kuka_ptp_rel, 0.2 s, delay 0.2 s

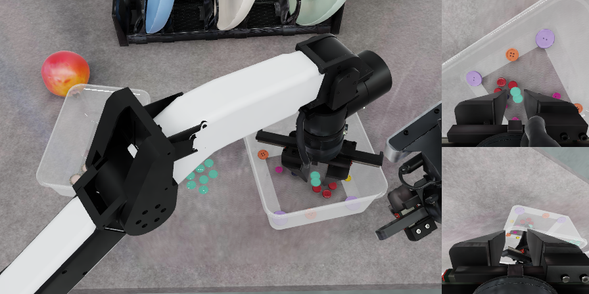R joints 19 48 35 -50 -4 -8, 187 -220 111, 42 22 -88, -48 88 -1, 29. L joints -56 150 138 -76 2 -38, 275 -129 21, -3 -6 -100, 31 95 -7, 22. Camera -116 -11 717, 54 3 -84, 0 -100 -3

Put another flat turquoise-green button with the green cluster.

L: PTP_REL {A1 0.00, A2 0.14, A3 0.34, A4 -0.23, A5 0.01, A6 0.16}
L: GRIP(5.3)
